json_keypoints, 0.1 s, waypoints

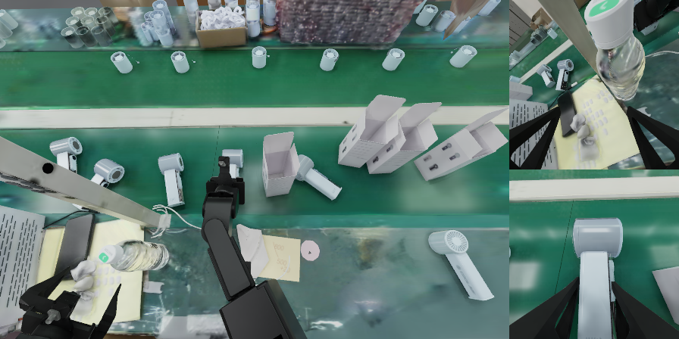R 634 -25 16, 70 -3 -71, -4 -100 0, 43. L 367 229 151, 78 -1 -62, -33 -85 -41, 99. Camera 403 -108 643, 39 1 -92, 0 -100 -2
{"right": {"points": [550.2, -21.7, 101.2, 635.4, 6.9, 15.7, 633.1, -56.2, 15.6]}, "left": {"points": [272.9, 229.9, 225.5, 346.9, 178.4, 126.4, 386.6, 279.8, 175.0]}}

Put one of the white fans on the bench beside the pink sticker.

{"right": {"points": [548.2, -16.0, 104.6, 633.7, -7.9, 20.2, 633.2, -27.8, 20.0]}}
